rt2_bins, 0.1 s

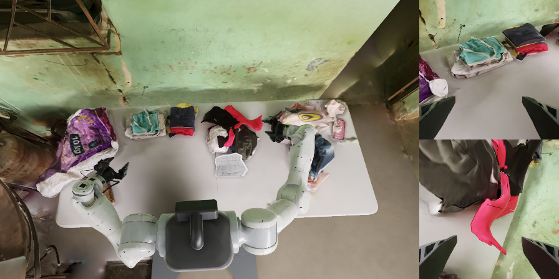R 542 -372 135, 52 52 -68, 55 41 73, 76. L 349 405 191, 73 -31 -61, -39 -92 -1, 80. Camera -2 -40 1321, 37 -1 -93, -4 -100 -1

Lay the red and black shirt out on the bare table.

0 130 132 126 129 128 128 10 128 128 128 128 128 128 0
